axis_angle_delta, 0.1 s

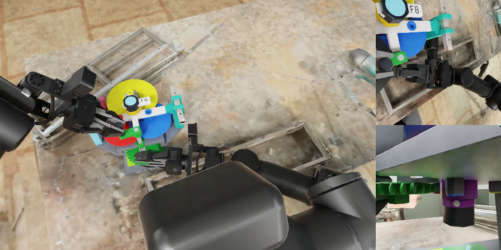R 373 55 130, 41 91 1, -1 2 -100, 14. L 405 86 280, -24 -66 -71, -94 34 0, 19. Camera 12 44 877, 48 -18 -86, -35 -94 0

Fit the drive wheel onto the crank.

right position: 0.0 0.0 0.2; rotation: -0.71 0.14 -0.69 0.2; gripper: 0.0
left rotation: -0.72 0.01 0.69 0.1; gripper: 0.0
